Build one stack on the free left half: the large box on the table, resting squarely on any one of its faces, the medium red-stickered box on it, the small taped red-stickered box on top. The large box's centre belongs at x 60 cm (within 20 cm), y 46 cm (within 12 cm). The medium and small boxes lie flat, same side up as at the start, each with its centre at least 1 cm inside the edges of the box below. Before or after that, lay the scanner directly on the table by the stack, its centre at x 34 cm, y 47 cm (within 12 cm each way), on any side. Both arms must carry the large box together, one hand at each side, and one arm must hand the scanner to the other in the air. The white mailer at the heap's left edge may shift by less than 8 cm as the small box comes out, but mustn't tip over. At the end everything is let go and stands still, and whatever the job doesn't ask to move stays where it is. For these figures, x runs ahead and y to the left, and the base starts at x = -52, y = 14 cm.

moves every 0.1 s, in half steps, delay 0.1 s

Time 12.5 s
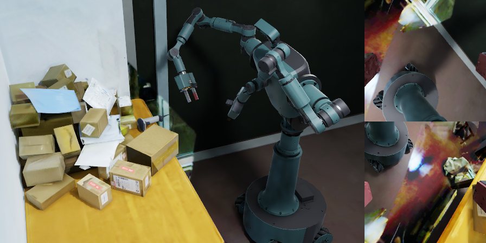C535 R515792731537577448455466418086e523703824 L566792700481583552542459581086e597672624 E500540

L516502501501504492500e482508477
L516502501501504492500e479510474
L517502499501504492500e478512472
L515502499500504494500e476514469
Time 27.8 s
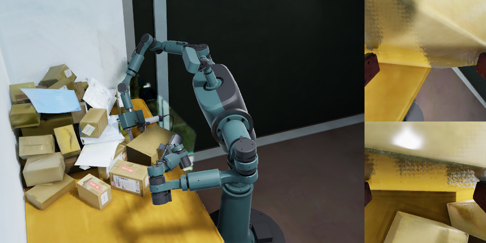C535 R444815668530577444446465423086e455716759 L481814645480565573544439566086e477746524 E500572

R505496497 L497496504
R505496497 L497496504
R502494498 L496496501
R502494498 L496494501
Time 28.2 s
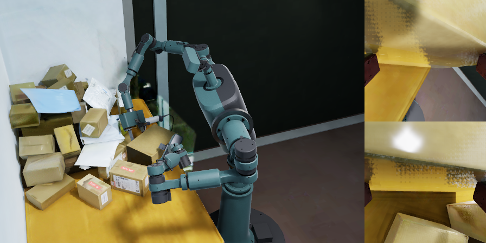C535 R444814668530577444446465423086e455715758 L481814645481566573544440566086e477745524 E500572

R505492497 L496492501
R505490497 L496490501
R504488499 L496486501
R504486499 L498486502
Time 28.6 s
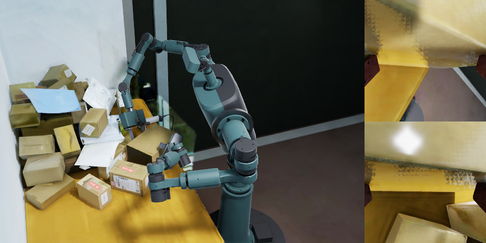C535 R445813668530578444447465423086e456714759 L481813646482566573544439566086e477743525 E500572

R502478498 L498478502
R502472498 L496472499
R502470498 L496470499
R502472498 L496470499
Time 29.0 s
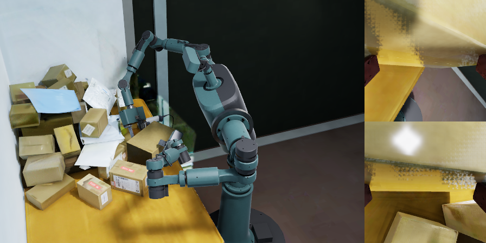C535 R445808668530578444447465423086e457711759 L481808646482566573544439566086e476739525 E500572

R502472498 L496470499
R502470498 L496470501
R502468498 L496470501
R502470498 L498470500
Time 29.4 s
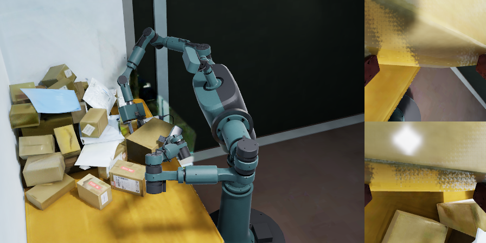C535 R445802668530578444447465423086e458708760 L481802646482566573544439566086e475733525 E500572

R502472498 L498472500
R502470498 L496470499
R502470498 L496470499
R502470498 L496470499
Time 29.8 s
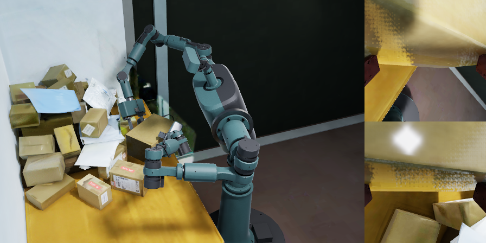C535 R445797668530578444447465423086e459704761 L481797646482566573544439566086e475727525 E500572

R502470498 L496470499
R502472498 L496472499
R502484498 L496484499
R502494498 L498494500
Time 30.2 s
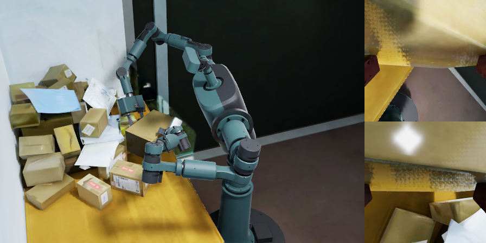C535 R445791668530578444447465423086e461701761 L481791645482566573544439566086e475721525 E500572

R502498498
hold
R502498498
R502498498
R502498498
R502498498
R502498498
R502498498
R502498498
R502498498
R502498498 L496498499
R503486494 L496486497
R503474492 L497474495
R503472492 L495470493
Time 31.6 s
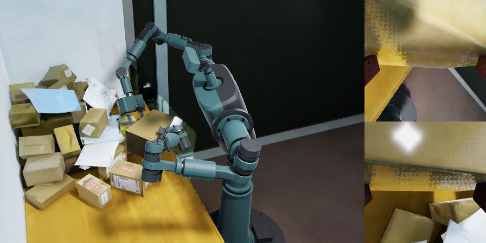C535 R445789667530578445446466423086e461700761 L481789645482566573544439566086e475719525 E500572

R501470492 L495472493
R501472492 L495472493
R500478484 L494478487500502502500
R501482478 L493482479
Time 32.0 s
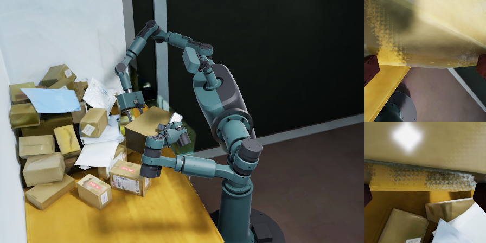C535 R445784665530578444446465423086e461698760 L481784643483566573544439566086e476713522 E500572

R500484476 L492484474
R500486476 L491484476
R501486480500502500500 L493486479
R501490480 L491490476500504502500
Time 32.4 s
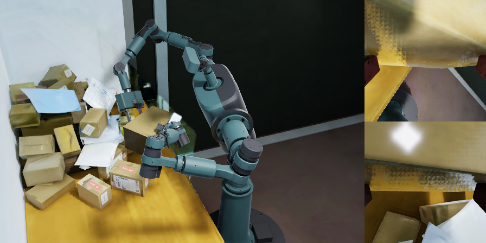C535 R444781661529578444446465423086e460696757 L480781638483566573545439566086e477709517 E500572

R501494478500504500500 L492494474
R500494476500506500500 L490494472500504502500
R500494476 L490494472500506502500
R501494478500504498500 L492494474
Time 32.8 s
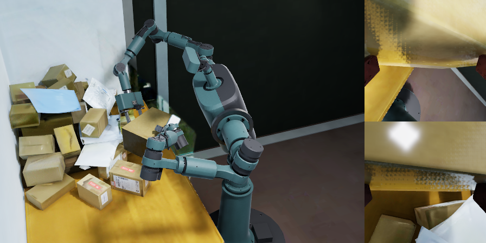C535 R444780657528578443444465425086e459695755 L479780633485566573547439564086e478707512 E500572

R501494478500506498500 L492494474500504502500
R501496478 L490496474500506500500
R501496478498506498500 L490496474
R502496476 L490494472500504502500
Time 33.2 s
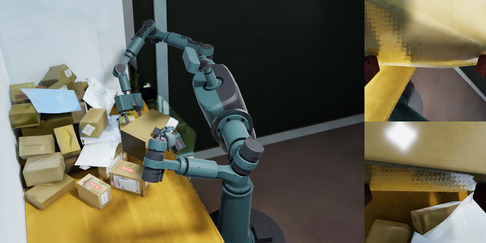C535 R443780652526578443441466427086e458695753 L478779628488566574549439562086e480703506 E500572

R502496476500504500500 L492496473
R501496478500506500500e498488484 L492496474500504502500
R503496478 L492496474500506502500
R502494476500504498500 L490494474
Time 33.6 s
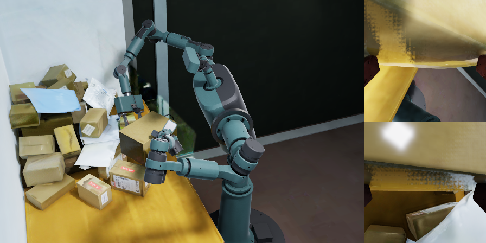C535 R443779648524577441439465429086e457694750 L477779622490566574551439561086e482700502 E500572

R502496476500506498500 L490496472500504500500
R501496478500506500500 L492496474500506500500
R501496478500506500500 L492494474502504502500
R504496476 L492496473502504502500
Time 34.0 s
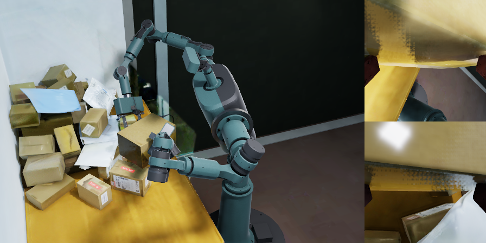C535 R442779643521578440435465432086e456692746 L475778615493566575554439559086e485695497 E500572

R502496476500504498500 L492496474500504502500
R502496476500506498500 L490494474500504502500
R501496478 L490496474500506502500
R504496476498504498500 L492496474
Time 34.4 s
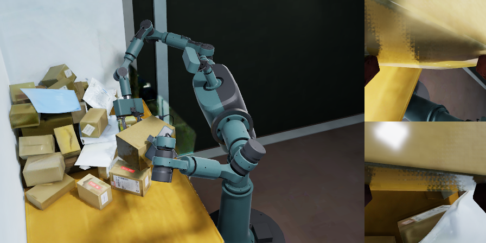C535 R442778638519578440434465434086e455692743 L474778611495566575555439557086e487691494 E500572

R502496476498506500500 L492496473500504502500
R502496476500506500500 L492494473500506500500
R502496476500506498500 L492494474
R504496476 L491496476500504502500
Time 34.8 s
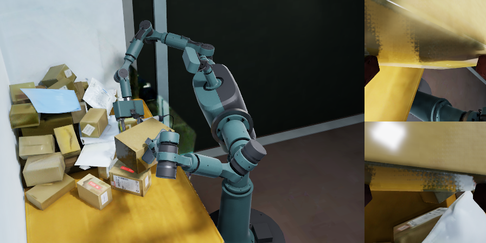C535 R442778633517577439431465437086e454691739 L472777604498566575558439555086e491686493 E500572

R504496476500504498500 L492496474500506502500
R502496476500506498500 L492496474500506502500
R502496476 L492496474502506502500
R502496476500506500500 L492496473
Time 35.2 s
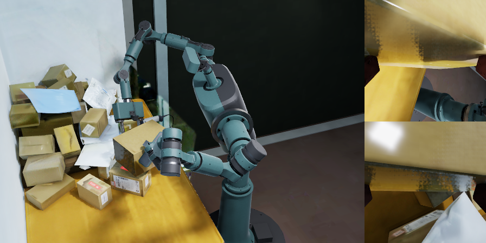C535 R441778629515578439429465439086e454690736 L471777598501566575560439552086e493683492 E500572

R504496476500506500500 L492496474500504502500
R504496476500504498500 L491496476500506502500
R502496476498504498500 L492496474500506502500
R502496474498506498500 L492496473500506502500
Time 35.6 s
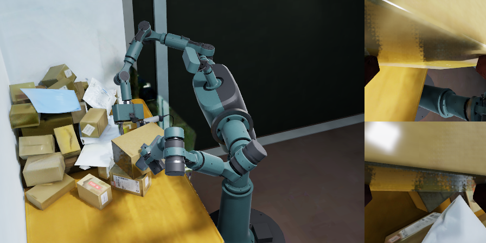C535 R441777625513578438427465441086e453689732 L470777593503566575562439550086e495681491 E500572

R504498474500506498500 L492496474
R502498476500506500500 L491498476500504500500
R502498476 L492498474500506502500
R504498474500504498500 L492498474500506502500
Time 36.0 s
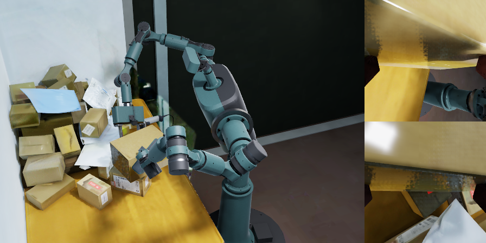C535 R441777620510578438425465444086e453688728 L468777588506566575563439548086e496680489 E500572

R504498474500506498500 L492498474
R502498476500506498500 L494498475502506502500
R504498476498506498500 L492498474
R504498474498506498500 L492500474500504502500
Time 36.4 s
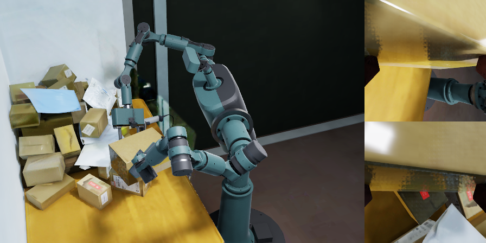C535 R441777614508577437423465447086e452687723 L467777581509566575566440545086e497679488 E500572

R502498474500506498500 L492500474500506500500
R502500474500506500500 L492500474
R504500474500506500500 L492498474500504502500
R504498474 L492498474500506502500
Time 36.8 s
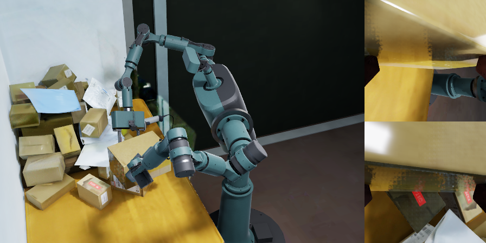C535 R441778609505578437421465450086e452687718 L465778575512566574567439543086e498680486 E500572

R502498476498504498500 L491498476
R504500474498506498500 L491500476502504500500
R502498474500506498500 L492500474502506500500
R502498474500506500500 L492500474
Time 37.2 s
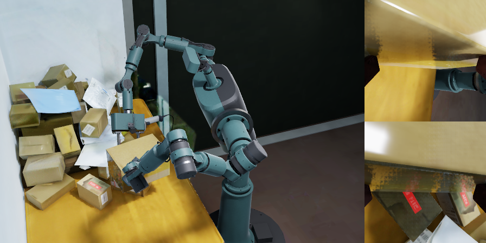C535 R440778605504577437419465452086e453687714 L464778570514566574568439541086e498680485 E500572

R504500474 L491498476500504502500
R504500476500504498500 L491498476500506502500
R504500474500506498500 L491500476
R504500474498506498500 L491500476502506500500
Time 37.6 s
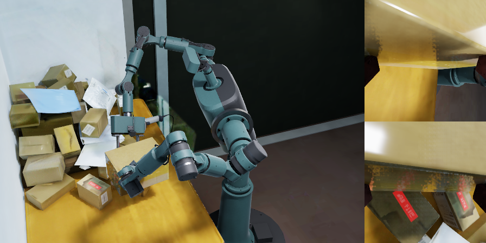C535 R440779600501578437418465455086e453686709 L463778565517566573570440539086e498681484 E500572

R504498474498506498500 L492498474502506500500
R502498474 L491500476500504500500
R502500474500504500500 L491500476500504500500
R504500472500506500500 L492500474500504502500
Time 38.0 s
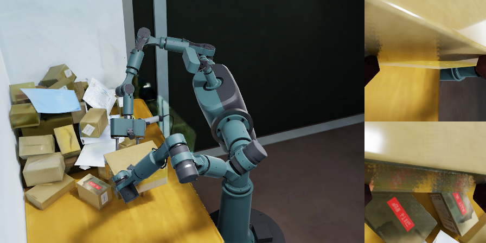C535 R440779595499578437416465459086e454686703 L461779558520566573571439535086e498683483 E500572

R504498472 L491498476502504502500
R502498474498506500500 L489498476502504500500
R504500474498506500500 L491498476500504500500
R504500474500504500500 L491500476500504500500
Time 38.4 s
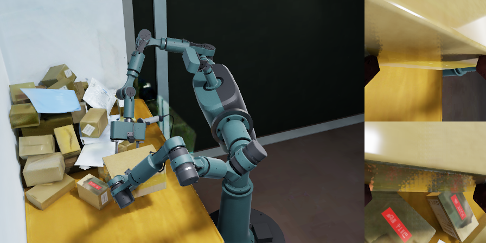C535 R440780590497577437414465462086e455686698 L460779553522566572573440533086e497684482 E500572

R504500474500504500500 L491500476502504500500
R504500472500504500500 L491500476502504502500
R504500472500504498500 L491500476500504502500
R502500474500504498500 L491500478500504500500
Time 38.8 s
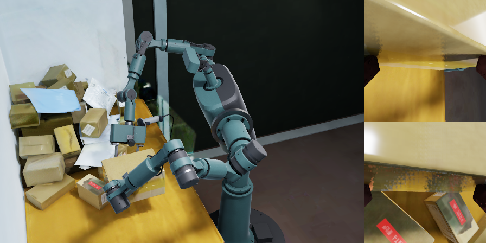C535 R440780585495578437413465465086e457686693 L458780547524566571574440531086e496686481 E500572

R502504476498506500500 L491502478502506500500
R504506474 L491506476
R504506474500504500500 L491508478500504500500
R504508474 L491506478
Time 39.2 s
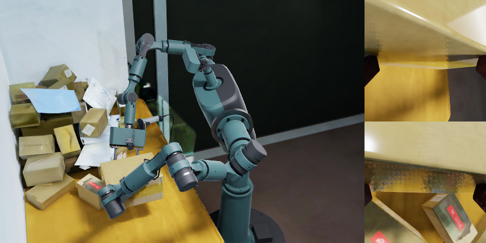C535 R439781580492577437412465468086e458686688 L456781542527566570575440527086e495689480 E500572

R504508474500504500500 L493506479500504500500
R504510476498506500500 L493510481
R503512478 L492514483502504500500
R503514478500504498500 L492514483
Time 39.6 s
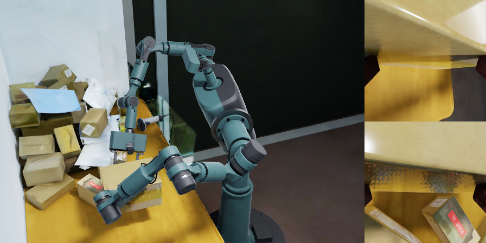C535 R439783576490577437411465471086e460688682 L455783536529566569576441525086e493692480 E500572

R502514476 L491514480500502500500
R503514478500504500500 L492514483500504500500
R503516480 L494516485
R503518480 L494518485
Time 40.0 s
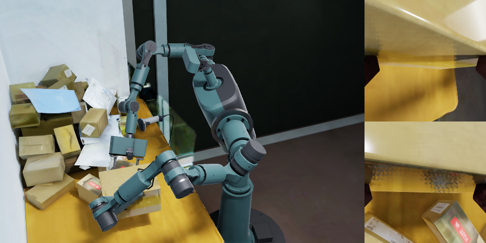C535 R439787571488578438410465473086e461691677 L454787531531566568577440522086e491697480 E500572

R503520482498502500500 L494520487502500500500
R503520482 L494520487502502500500
R503520482500502498500 L496518487
R501520482 L496518487
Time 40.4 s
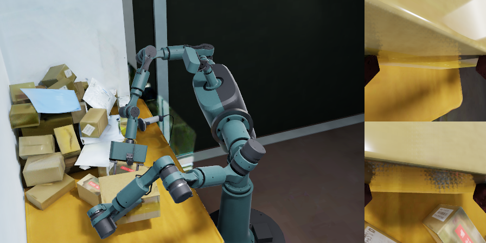C535 R439791568487577438410465475086e461695674 L453792528532566568577440521086e490701480 E500572

R501520482 L496520487
R501520482 L496522489
R501522482 L496520487
R501520482 L496520487
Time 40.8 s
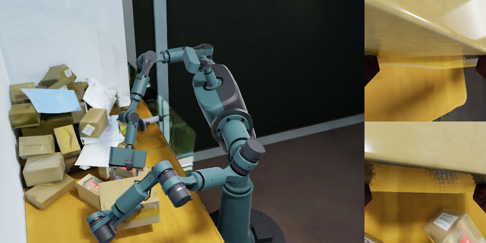C535 R438797565487578438410465475086e461700670 L452797524532566568577440521086e489706479 E500572

R501520482 L496520489
R501522482 L498520490
R501522482 L496522489
R502522484 L496522489
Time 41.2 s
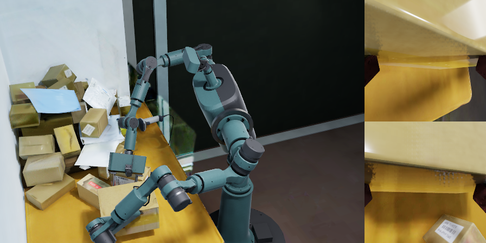C535 R438801562487578438410465475086e462705667 L452801522532566568578441521086e488710479 E500572

R502522484 L498522490
R500522486 L497522491
R502524488 L497522493
R502524488 L497524493
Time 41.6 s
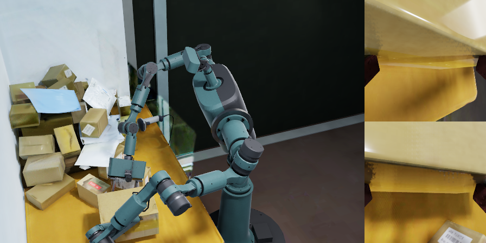C535 R438807559488578438410466475086e462711664 L451807519532566568578441521086e487716479 E500572

R502524488 L497524495
R502524488 L497524495
R503520494 L498518498
R502514498 L500514502
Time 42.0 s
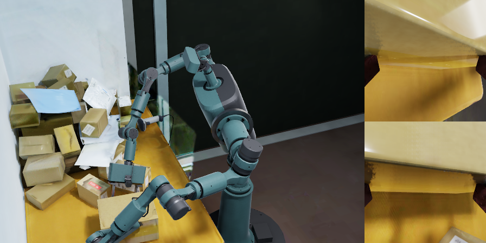C535 R437812557488578438409466475086e463716662 L451812517532566568578441521086e486720479 E500572

R502510500 L498508502
R500506500 L498506502
R500504500 L500506500
R502506502 L500504498
